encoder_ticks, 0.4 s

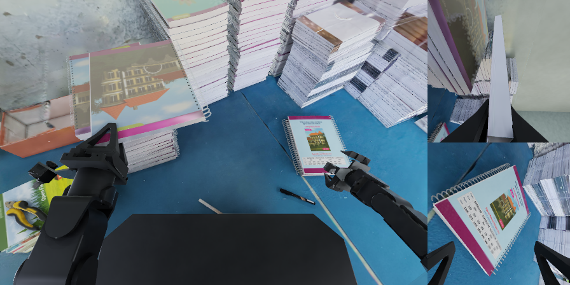R joints 4 38 18 -68 25 7 1, 490 -419 144, 78 3 -63, 59 -40 71, 97. L joints -27 -6 3 138 97 24 2, 419 222 473, 100 -1 -5, 5 -2 100, 17. Torso joints 318. Base. Camera 218 27 784, 49 0 -87, 0 -100 0
2091,2480,2251,1280,2334,2129,2055,97,1746,1974,2078,3621,3147,2325,2072,17,318,0,0,2048

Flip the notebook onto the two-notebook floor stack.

2155,2500,2162,1135,2141,2220,2110,100,1812,2000,1991,3598,3084,2367,2081,0,318,0,0,2048
